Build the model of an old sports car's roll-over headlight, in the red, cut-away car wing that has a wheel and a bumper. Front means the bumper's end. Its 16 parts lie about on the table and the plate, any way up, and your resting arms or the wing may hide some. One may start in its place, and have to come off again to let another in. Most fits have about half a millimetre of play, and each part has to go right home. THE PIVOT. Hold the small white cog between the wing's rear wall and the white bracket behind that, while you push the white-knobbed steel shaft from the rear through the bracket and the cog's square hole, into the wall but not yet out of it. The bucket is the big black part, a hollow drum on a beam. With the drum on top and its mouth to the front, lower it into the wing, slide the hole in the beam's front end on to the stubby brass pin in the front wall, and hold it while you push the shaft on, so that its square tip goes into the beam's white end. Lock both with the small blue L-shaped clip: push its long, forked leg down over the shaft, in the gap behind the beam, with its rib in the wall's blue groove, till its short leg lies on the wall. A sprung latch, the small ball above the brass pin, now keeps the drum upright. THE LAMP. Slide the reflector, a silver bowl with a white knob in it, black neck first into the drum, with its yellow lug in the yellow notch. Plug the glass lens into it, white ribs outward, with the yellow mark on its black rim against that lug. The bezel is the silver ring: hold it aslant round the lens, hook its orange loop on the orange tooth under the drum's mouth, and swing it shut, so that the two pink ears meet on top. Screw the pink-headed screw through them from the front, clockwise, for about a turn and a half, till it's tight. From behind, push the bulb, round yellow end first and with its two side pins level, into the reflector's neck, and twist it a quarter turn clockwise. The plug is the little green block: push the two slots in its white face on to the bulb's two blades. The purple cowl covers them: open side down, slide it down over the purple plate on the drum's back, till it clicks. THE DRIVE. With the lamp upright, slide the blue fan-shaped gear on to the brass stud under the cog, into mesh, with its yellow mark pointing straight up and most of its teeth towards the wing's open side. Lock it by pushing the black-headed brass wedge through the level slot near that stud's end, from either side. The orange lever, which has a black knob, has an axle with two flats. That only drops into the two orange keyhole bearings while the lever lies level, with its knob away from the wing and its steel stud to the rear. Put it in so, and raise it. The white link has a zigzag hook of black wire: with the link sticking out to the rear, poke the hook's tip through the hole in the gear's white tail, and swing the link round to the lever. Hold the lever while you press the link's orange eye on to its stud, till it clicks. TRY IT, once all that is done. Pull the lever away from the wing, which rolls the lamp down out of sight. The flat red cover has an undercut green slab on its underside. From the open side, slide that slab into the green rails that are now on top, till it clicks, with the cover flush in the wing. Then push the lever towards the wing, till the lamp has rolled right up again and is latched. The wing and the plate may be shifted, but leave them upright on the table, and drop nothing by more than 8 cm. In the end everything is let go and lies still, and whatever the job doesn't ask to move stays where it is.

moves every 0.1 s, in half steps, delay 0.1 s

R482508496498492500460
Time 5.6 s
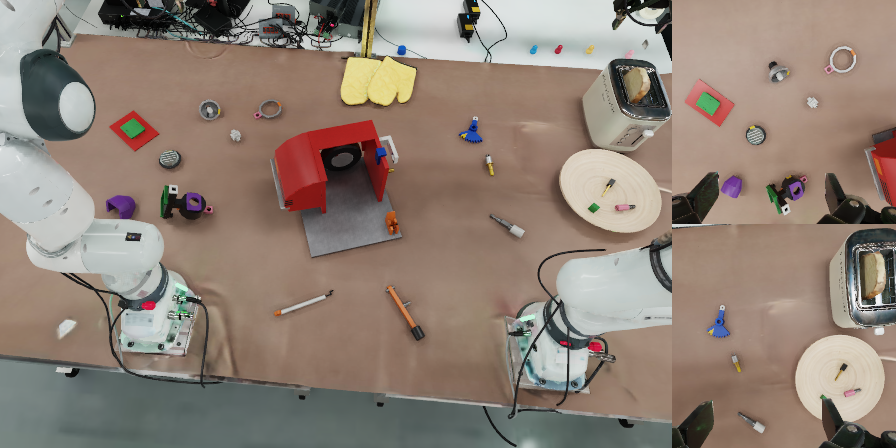C564 R676652445503600507599498487084e654608325 L410659469495600494599504489085e392610358

R463516491498486498460
R438528486496476498460
R420536479496470496472
R424534477498470496487
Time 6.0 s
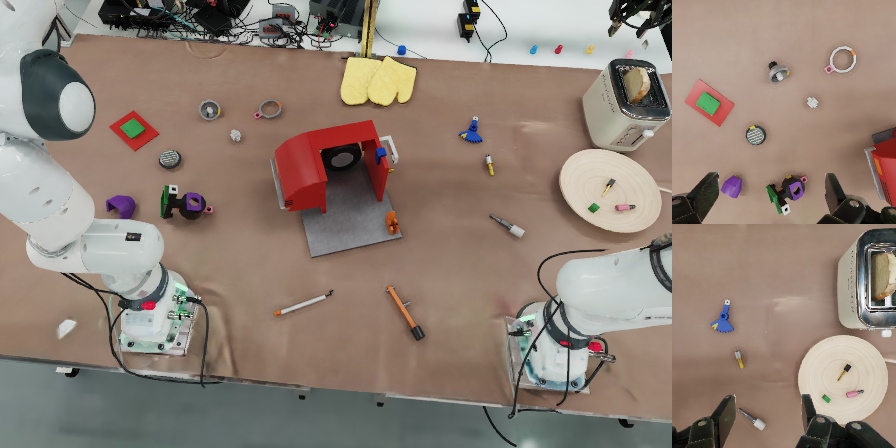C564 R670655445502600505600498494049e653608325 L410659469495600494599504489085e392610358

R423534473500468496500
R427532467500466496500
R426532465499464494500
R422534463499464494500
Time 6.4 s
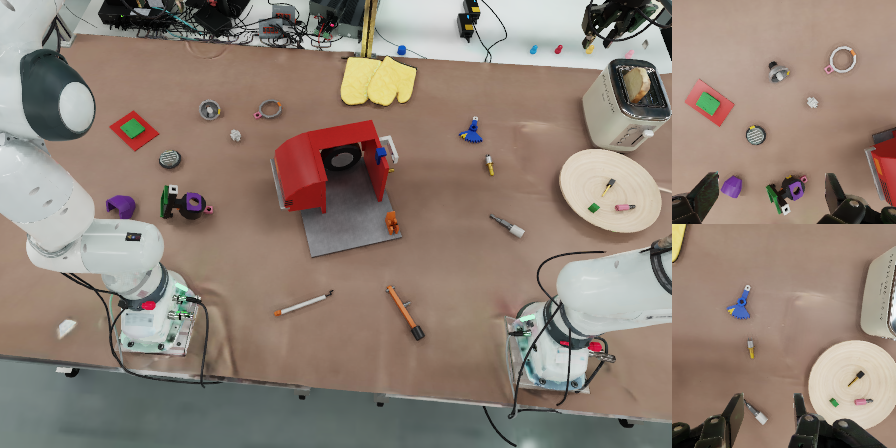C564 R656662444502600502599498511041e651608323 L410659469495600494599504489085e392610358

R420534465499462494500
R420536465499462494500
R449524471501472494500
R449524473501472494500
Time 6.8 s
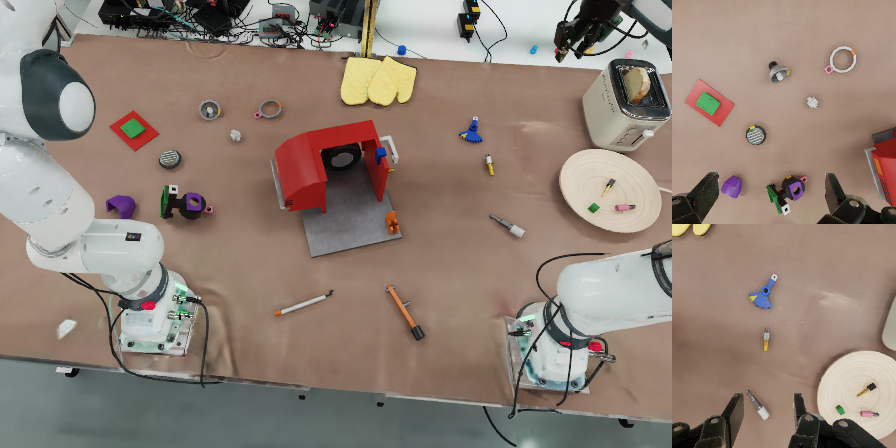C564 R644667441503600501596497527041e649608321 L410659469495600494599504489085e392610358

R447526473501470492500
R435530472499466492500
R454522476501474492500
R449524475501474492500
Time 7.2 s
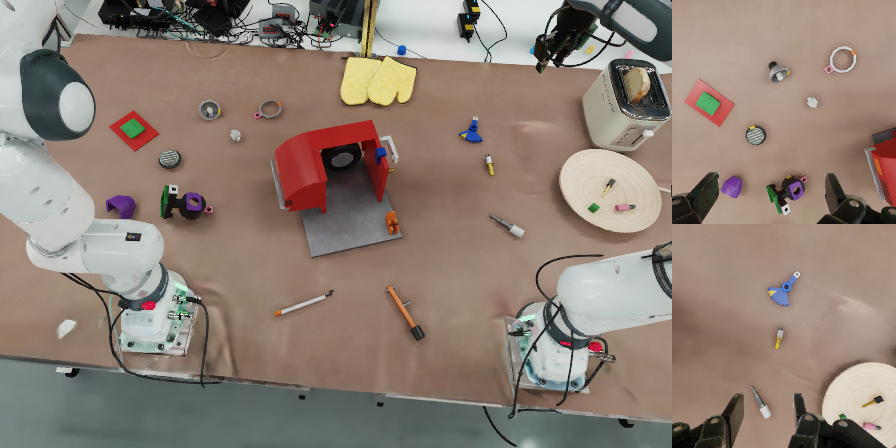C564 R634671438504600499592497540041e648607320 L410659469495600494599504489085e392610358

R448524477501470492500
R437530474501466492500
R429534472501462492500
R425536475501462492500
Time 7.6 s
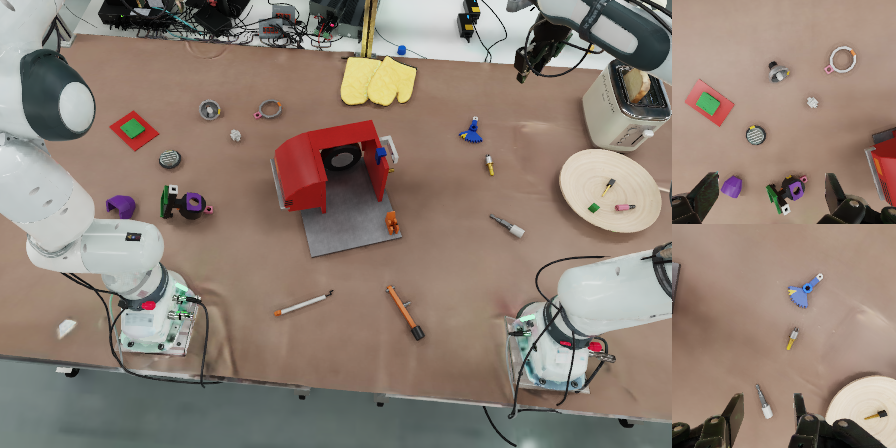C564 R622677435506600498584496554041e646608319 L410659469495600494599504489085e392610358

R428536477501462492500
R428536479499462492500
R428538481499460492500
R426540485499460492500
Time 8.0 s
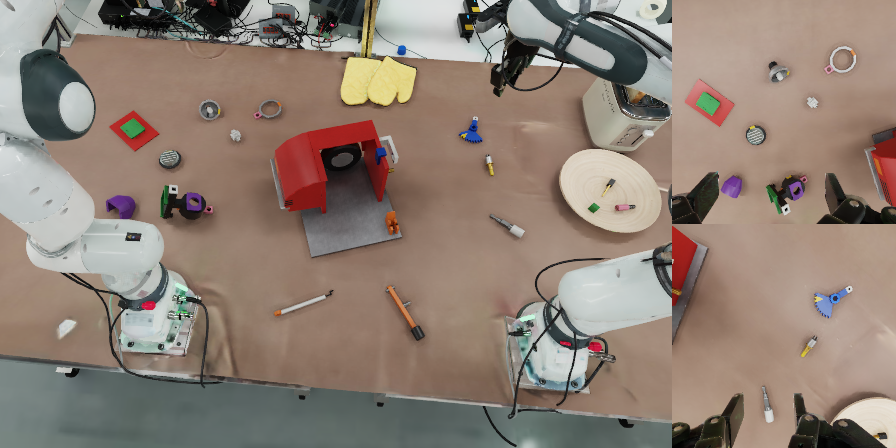C564 R611681431508600498574496567041e645608319 L410659469495600494599504489085e392610358

R423542489499462492500
R421544493499462492500
R421544493499462492500
R421544495497460492500
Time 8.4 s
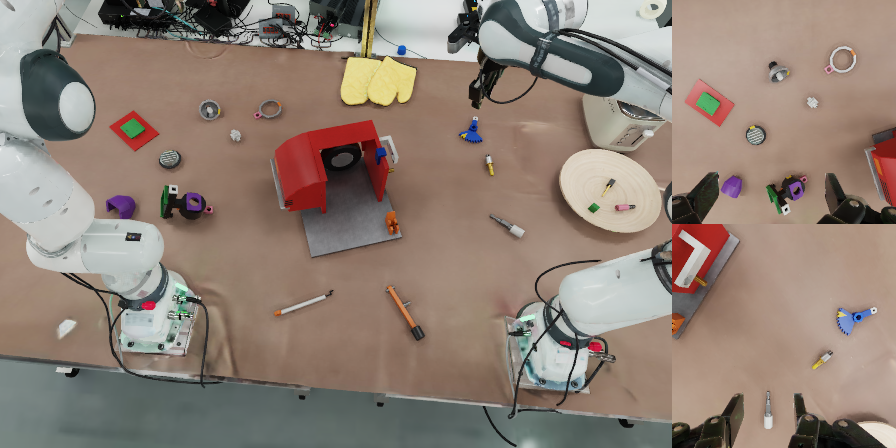C564 R596688427511599498559495581041e643608321 L410659469495600494599504489085e392610358

R421542495497460490500
R421540495497462492500
R415538498499462492500
R414536500499460492500
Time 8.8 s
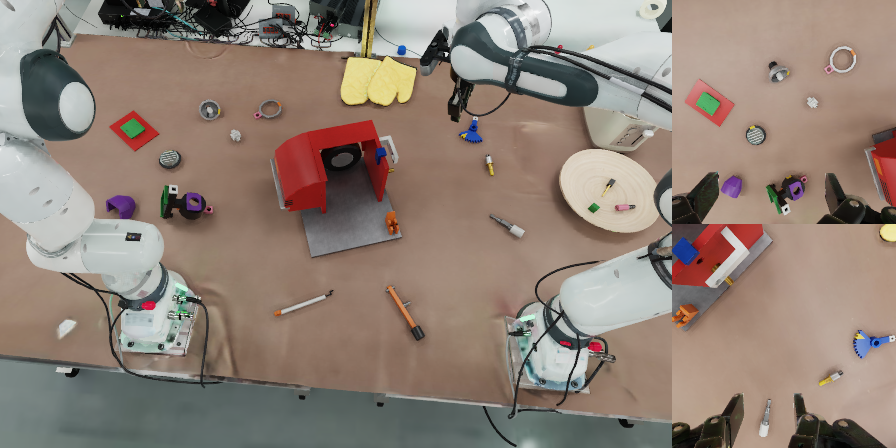C564 R586694424515599498545496589041e640609325 L410659469495600494599504489085e392610358

R414534502499460492500
R412534502497460492500
R410536502497462494500
R410536504497462494500
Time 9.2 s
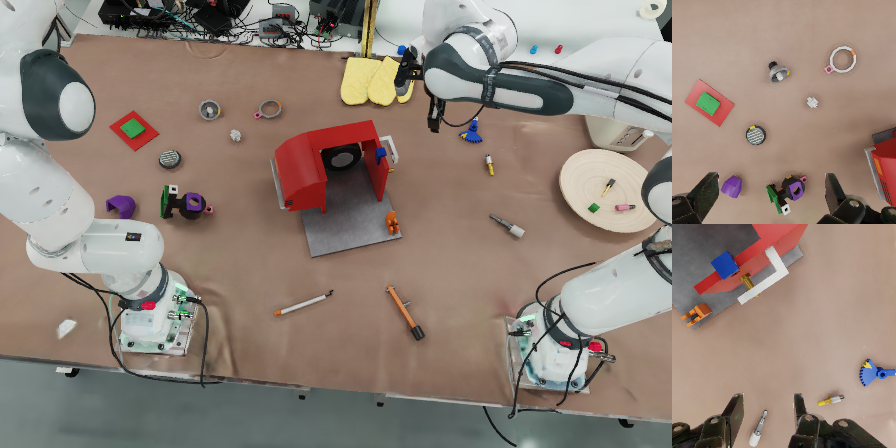C564 R573700421518598499527496596041e637611330 L410659469495600494599504489085e392610358

R410536504497462494500
R408536503497460492500
R408536503497462492500
R410536500497462492500
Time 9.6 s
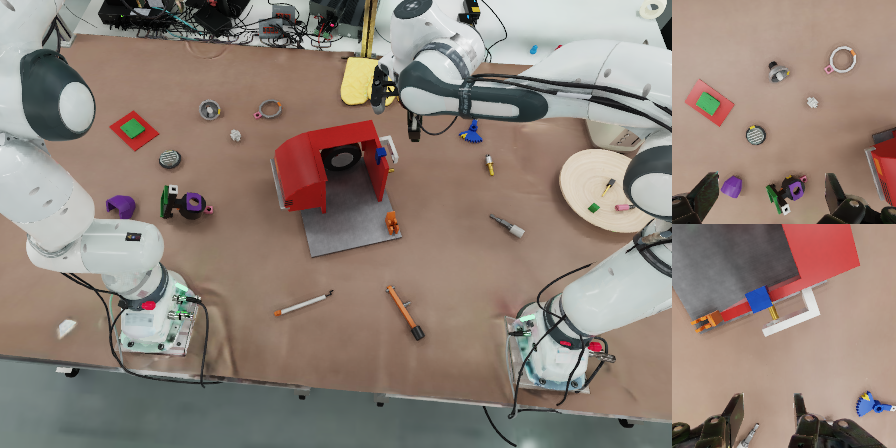C564 R561706418521598501509497600041e632614336 L410659469495600494599504489085e392610358

R416532502497466492500
R428528503497470492500
R440520504497474492500
R458512506497480494500
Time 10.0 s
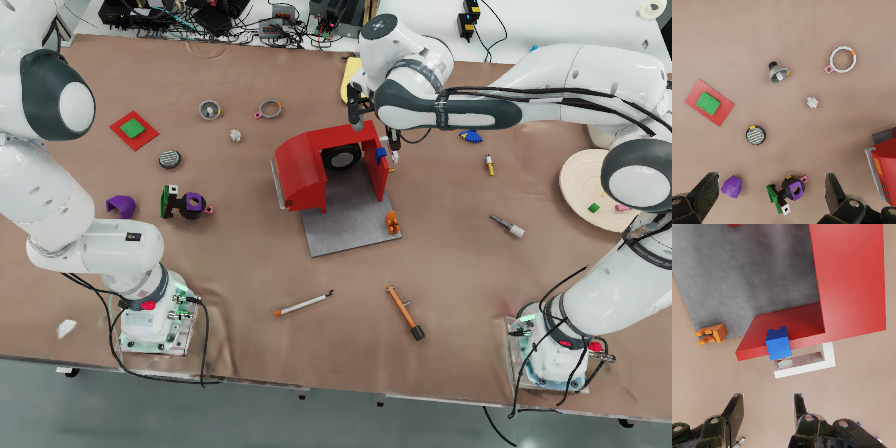C564 R547712416523597504491498600041e626619343 L410659469495600494599504489085e392610358

R467506507497484494500
R473504509499486494500
R477502508499486494500
R476502506500488496500
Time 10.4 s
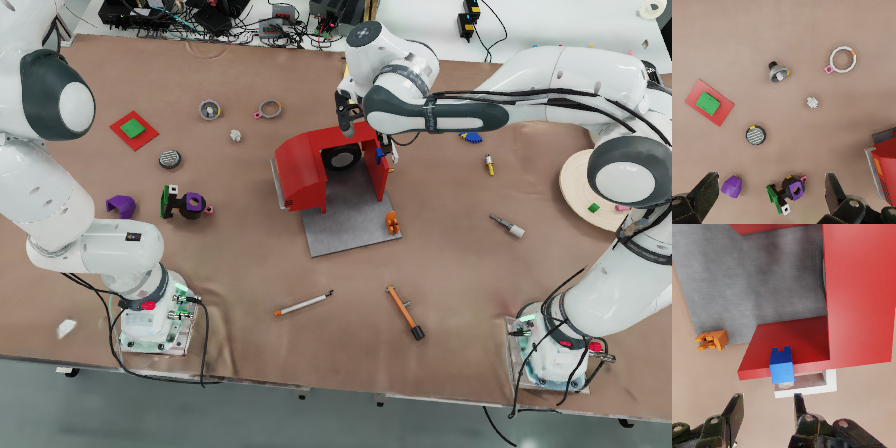C564 R543714416524597504485499599041e623621345 L410659469495600494599504489085e392610358

R478502504500488496500
R478502506500488496500
R480502506499488494500
R482502506499490494500
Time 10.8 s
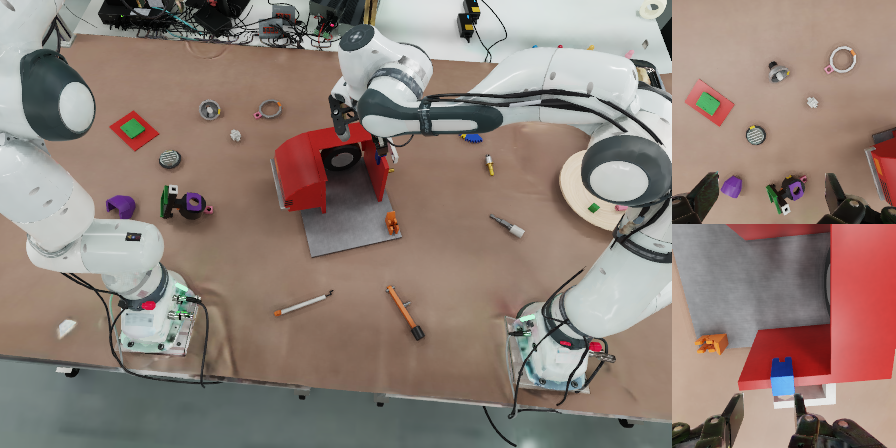C564 R540715415525597505480500598041e621622347 L410659469495600494599504489085e392610358

R487500507500494496500
R491498509500496496500
R497496508
R499494508
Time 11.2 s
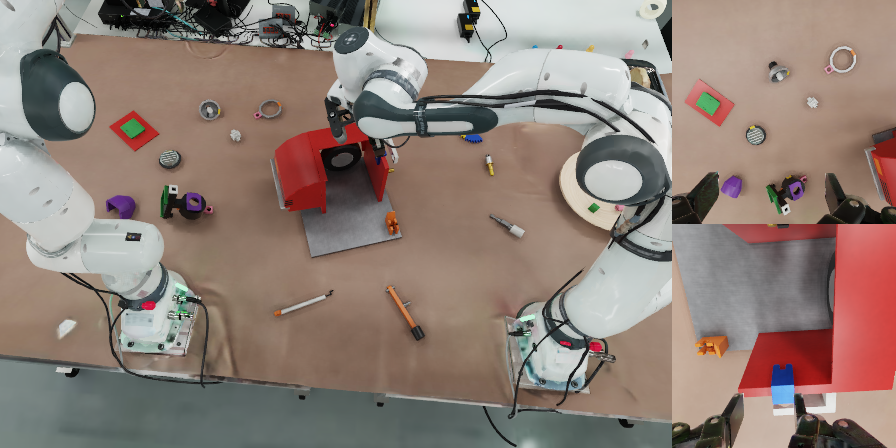C564 R539716415525597505479501598041e620623347 L410659469495600494599504489085e392610358

R499494508
R497494508
R497494508
R497496506
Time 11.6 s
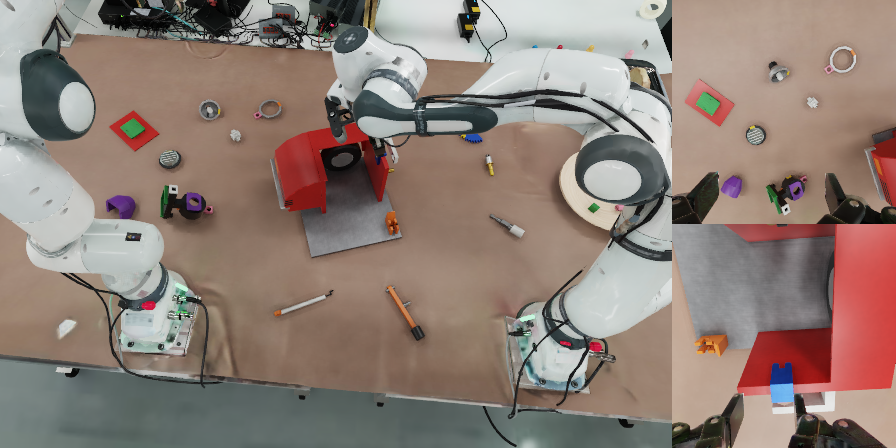C564 R539716416526597505479501598041e620624348 L410659469495600494599504489085e392610358

R496498504
R498498504
R498498504
R498496504
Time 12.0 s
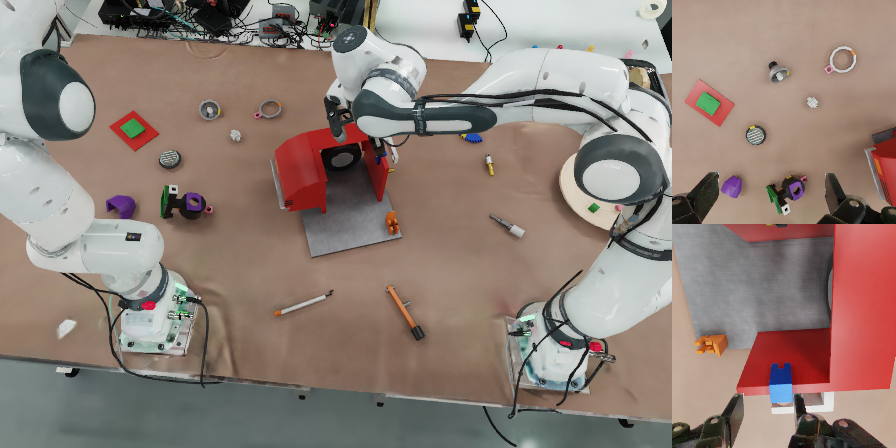C564 R539716416526597505479501598041e620624348 L410659469495600494599504489085e392610358

R498498504
R498498502
hold
hold
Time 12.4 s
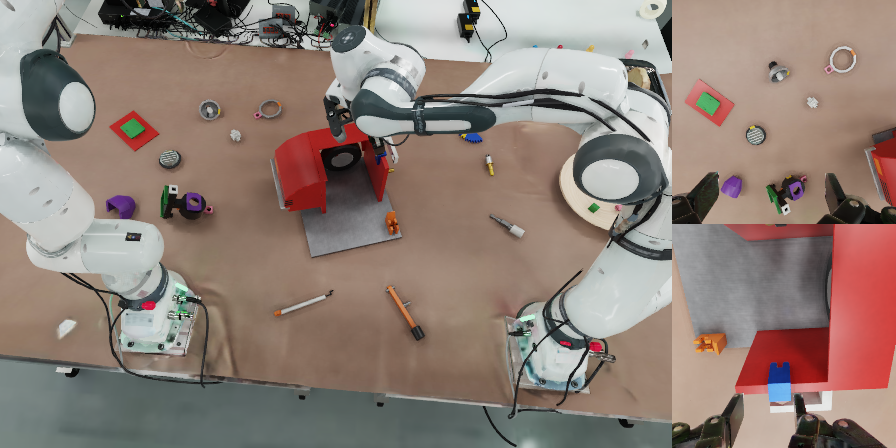C564 R539715416526596505478501598041e620624348 L410659469495600494599504489085e392610358

hold
R499512508502496500500
R499524514504494500500
R503534514
R503540510
R505540508
